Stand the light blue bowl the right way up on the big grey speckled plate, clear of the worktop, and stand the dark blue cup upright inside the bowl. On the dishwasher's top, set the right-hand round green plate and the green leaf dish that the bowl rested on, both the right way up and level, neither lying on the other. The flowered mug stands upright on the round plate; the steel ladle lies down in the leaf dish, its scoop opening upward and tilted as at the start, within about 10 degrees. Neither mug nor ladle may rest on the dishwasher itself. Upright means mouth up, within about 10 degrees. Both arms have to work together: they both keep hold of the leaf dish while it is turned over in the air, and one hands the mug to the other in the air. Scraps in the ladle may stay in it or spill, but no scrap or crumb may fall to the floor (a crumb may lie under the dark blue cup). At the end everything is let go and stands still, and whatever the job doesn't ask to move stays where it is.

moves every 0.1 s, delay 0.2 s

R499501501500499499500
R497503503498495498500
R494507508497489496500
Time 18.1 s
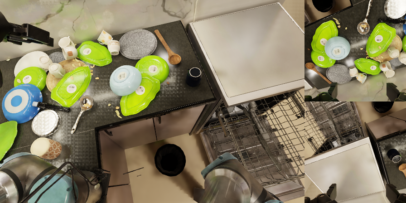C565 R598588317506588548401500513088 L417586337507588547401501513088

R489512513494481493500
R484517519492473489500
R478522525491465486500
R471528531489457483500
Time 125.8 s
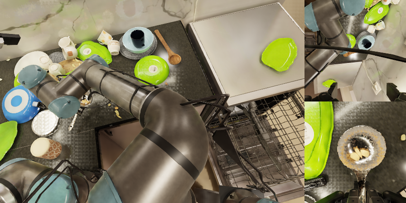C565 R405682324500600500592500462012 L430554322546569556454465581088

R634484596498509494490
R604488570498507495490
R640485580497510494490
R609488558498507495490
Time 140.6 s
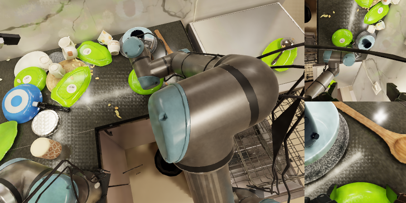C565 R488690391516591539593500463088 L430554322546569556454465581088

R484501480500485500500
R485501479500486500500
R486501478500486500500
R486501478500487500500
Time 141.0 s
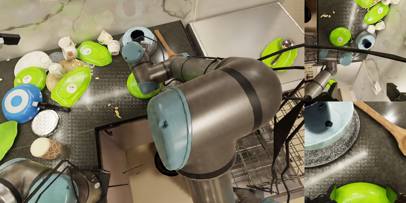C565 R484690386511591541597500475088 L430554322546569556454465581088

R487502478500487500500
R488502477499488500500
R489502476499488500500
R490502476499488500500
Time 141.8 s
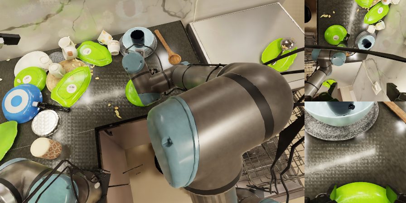C565 R478690376503591542600500495088 L430554322546569556454465581088

R494501475500490500500
R495501475500491500500
R495502474499491500500
R496502474499491500500
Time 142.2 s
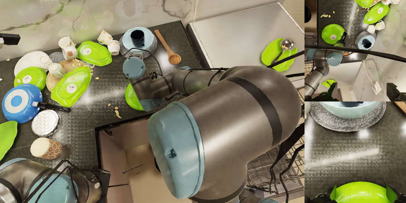C565 R476690371499591542600500503088 L430554322546569556454465581088

R496502474499492500500
R497502474500492500500
R498501474500493500500
R498501474500493500500
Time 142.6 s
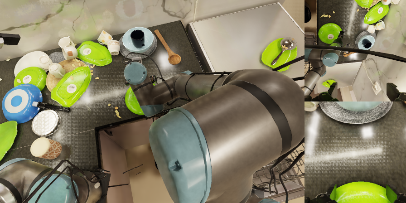C565 R475690365496591542599500510088 L430554322546569556454465581088

R499501475500493500500
R499501480500495500500
R500501481500495500500
R500502483500496500500
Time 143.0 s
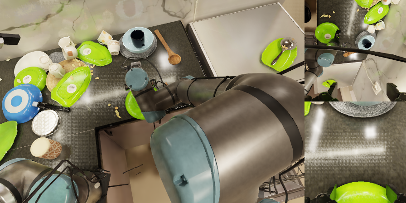C565 R475690359494591542599500516088 L430554322546569556454465581088

R500502483499496500500
R500502484499496500500
R500502484499496500500
R500501487500497500500
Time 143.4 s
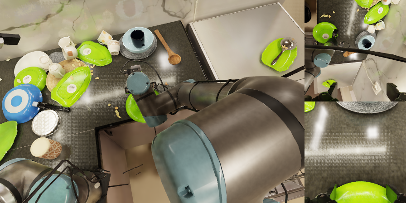C565 R475690355492591542598500519088 L430554322546569556454465581088

R500495491
R500490495
R499484499
R499480501
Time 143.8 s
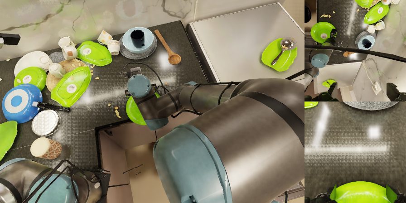C565 R475690352491591541598500522088 L430554322546569556454465581088

R499484501
R499488501
R500493500
R500497500
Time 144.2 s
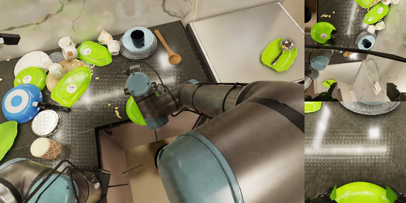C565 R475686352491591541598499522088 L430554322546569556454465581088

hold
hold
hold
hold
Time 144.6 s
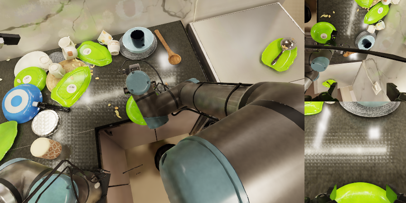C565 R474684352491591541598500522088 L430554322546569556454465581088

R500501498500501501500
R500499491503504502500
R501497479506508504500
R502493465511512506500
R504487452515517509500
R508481440518520513500
R513474430521523517500
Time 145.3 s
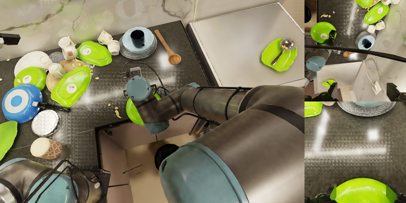C565 R475684348491588546599501517088 L430554322546569556454465581088

R519468424522524520500
R525463421522524523500
R530461422521523525500
R532461428518520524500
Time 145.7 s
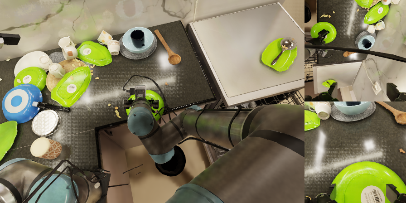C565 R477678333490578561599512500088 L430554322546569556454465581088

R531465438515517522500
R525472453511512517500
R517481469507508512500
R511489482504504507500
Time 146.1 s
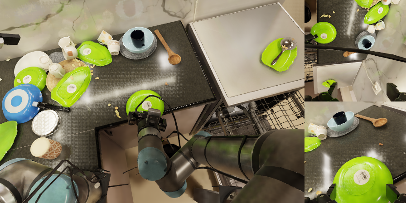C565 R484669316488566575594532487088 L430554322546569556454465581088

R506494491502502504500
R503497495
R502499498
hold
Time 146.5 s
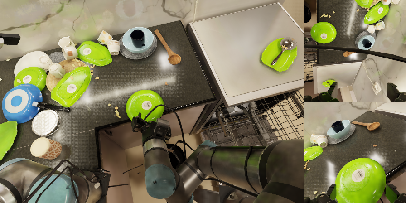C565 R487666310487561578590540484088 L430554322546569556454465581088

hold
hold
hold
R499501501500501501500
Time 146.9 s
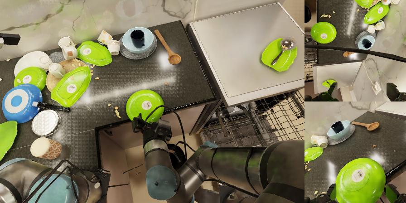C565 R488665310486561578590541484088 L430554322546569556454465581088

R496503503501504506500
R493506506502508513500
R490509510504512522500
R488512512505516531500
R488516512505519538500
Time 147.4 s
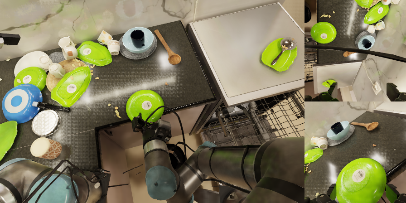C565 R487666310486560579587545481088 L430554322546569556454465581088

R489519510505521544500
R491521507505521548500
R495522504505521549500
R498522500504519548500
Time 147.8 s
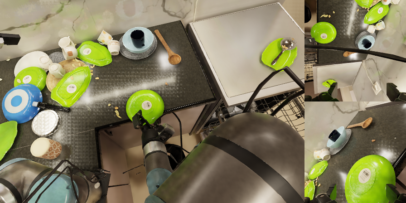C565 R484669313482551584567569472088 L430554322546569556454465581088

R501520497504516544500
R503518495503513537500
R503513495502509528500
R503509496501506518500
